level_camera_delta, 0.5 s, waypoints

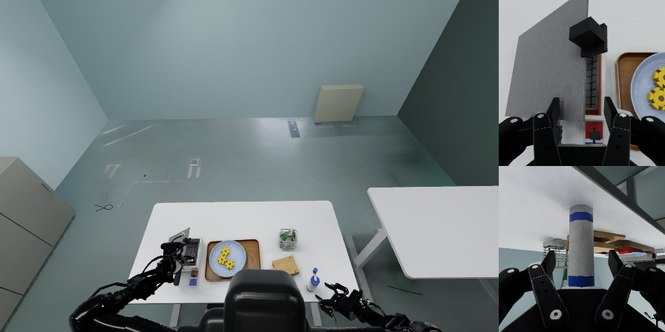R 319 1150 289, -56 55 62, -74 0 -67, 72. L -337 1074 421, -3 85 53, 100 0 5, 53. Camera 1239, -1 72 69, 100 2 0

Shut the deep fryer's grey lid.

R500500500500500500501 L536568504494503500494
